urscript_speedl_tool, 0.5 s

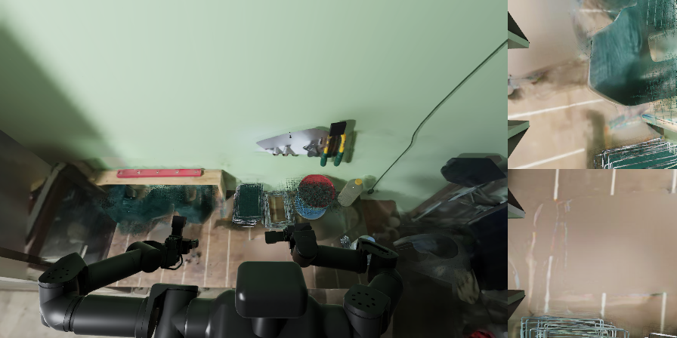R 158 1187 276, 0 100 0, -8 0 100, 69. L -309 1154 283, 7 91 42, 99 -1 -14, 70. Camera 1329, -1 87 49, 100 1 0

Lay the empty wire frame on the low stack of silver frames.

speedl(in_tool([-0.008, -0.026, -0.006, 0.00, 0.00, 0.00]), a=5) # right
rq_move(88) # right
speedl(in_tool([0.000, 0.000, 0.000, 0.00, 0.00, 0.00]), a=5) # left
rq_move(87) # left
